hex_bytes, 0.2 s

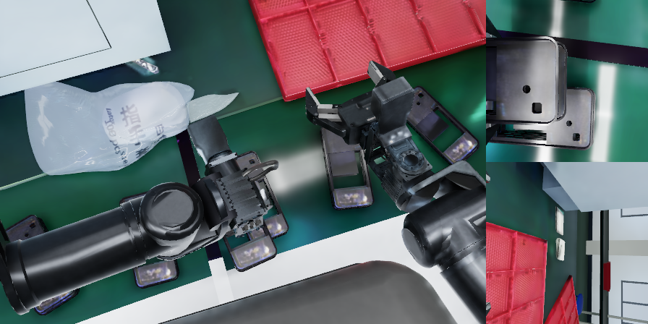R 149 747 368, -39 25 89, 91 0 41, 107. L -9 839 147, 1 100 0, 91 -1 40, 73. Camera 907, 0 96 28, 100 0 0

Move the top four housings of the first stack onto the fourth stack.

8008008008008008000007DB8AD8157FF7FB81384B
